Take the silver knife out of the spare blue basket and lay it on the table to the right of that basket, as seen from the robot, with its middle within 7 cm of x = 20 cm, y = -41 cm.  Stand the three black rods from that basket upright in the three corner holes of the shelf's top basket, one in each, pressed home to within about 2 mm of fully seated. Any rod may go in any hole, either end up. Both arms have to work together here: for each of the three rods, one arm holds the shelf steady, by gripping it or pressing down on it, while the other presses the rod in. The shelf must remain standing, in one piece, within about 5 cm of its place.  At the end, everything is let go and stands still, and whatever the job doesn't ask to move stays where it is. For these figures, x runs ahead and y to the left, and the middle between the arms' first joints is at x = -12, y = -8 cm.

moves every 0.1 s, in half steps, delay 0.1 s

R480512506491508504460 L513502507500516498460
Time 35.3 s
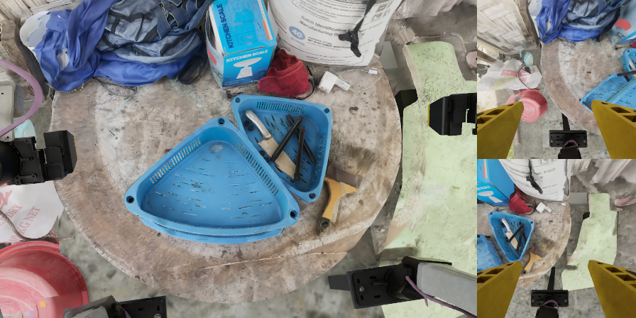C571 R605629319492587548599502513095 L430629296493587549599501512094

R461526512484514509460 L526502514503532497460
R441538518477520511460 L539504521505548495460
R435544519473526513472 L544504526506556493460
R435544517473532511482 L548504525508558493460
R435542515474534509500 L548504525508558491474
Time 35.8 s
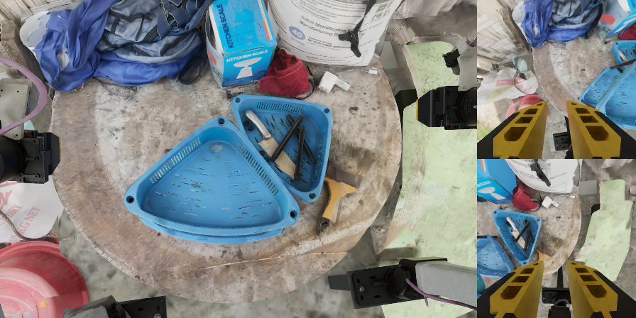C571 R595636322490592538599508508030 L434630299503587550600500493018

R455526509482530506500 L539498517508546493491
R455526509485528505500 L539498517510546494500
R451528510485528505500 L542498515510548494500
R451526510485524503500 L538496514510542494500
R446534513485526503500 L538496514510544492500
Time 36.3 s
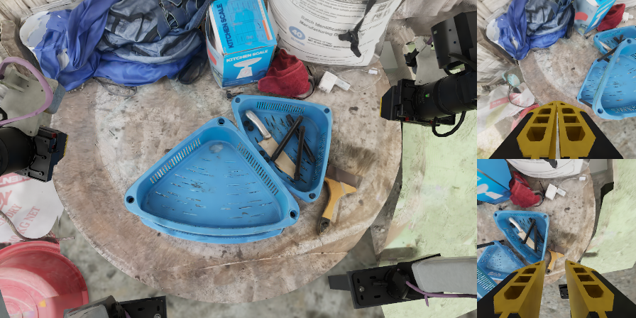C571 R583645324490596526599512494028 L440631302519585549595498467000

R444536515485528501500 L540496513510546492500
R448530515487524501500 L538494512510542492500
R443534518489526502500 L541494511510544492500
R443536518489528502500 L545494508512546490500
R448532515492524500500 L546494506510544490500
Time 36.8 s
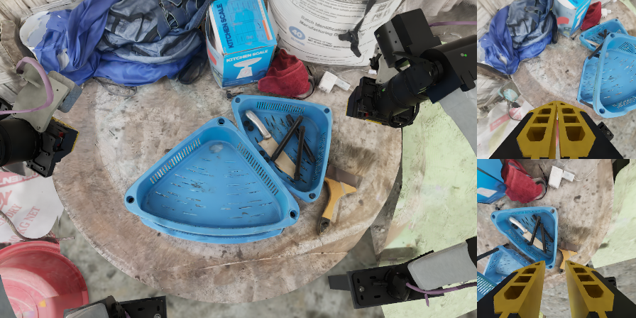C571 R571653326492598516598511482028 L444633306531582547585498447000

R443536516492526500500 L548498504510546490500
R443540518492526500500 L550498505511548488500
R450534516494524499500 L546496504508542490500
R448540515492524498500 L548496504511546488500
R446544515492526498500 L551496503513548488500
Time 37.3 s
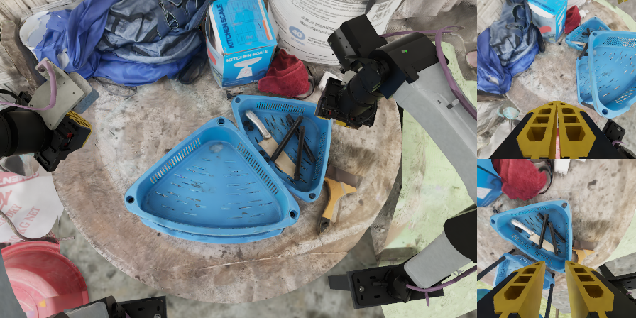C571 R559662329493599510595510470028 L449634309544579542570500429000

R454534513494522499500 L545496499511542488500
R453542510494524499500 L549496500513544486500
R451546510492526498500 L553496503515550487500
R450554512492526498500 L554496505517552485500
R455556509493524496500 L552498505517550485500
